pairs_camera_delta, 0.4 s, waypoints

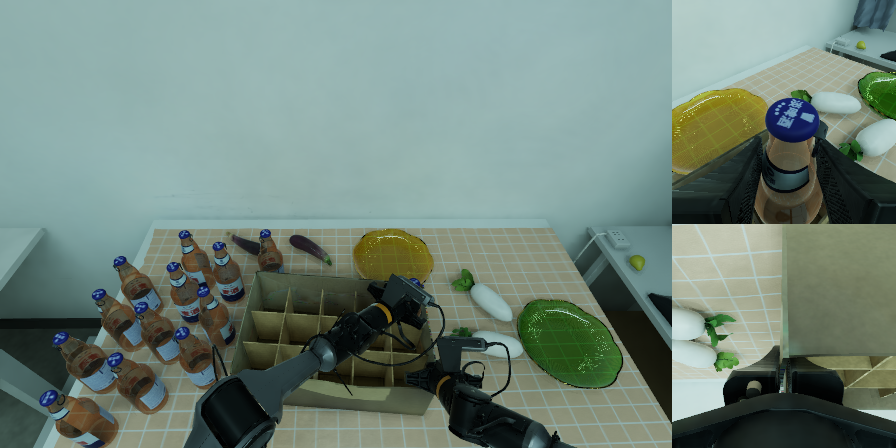R 208 306 767, 3 9 100, -100 -5 3, 4. L 175 162 842, 63 -19 76, 73 50 -47, 40. Camera 905, 1 -71 -71

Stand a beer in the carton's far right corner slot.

R: position x=+0 y=+0 z=+0 rotation rx=+0.0 ry=+0.0 rz=+0.1 grip=-4 | L: position x=+0 y=+13 z=+15 rotation rx=-0.5 ry=-0.3 rz=+0.3 grip=-40
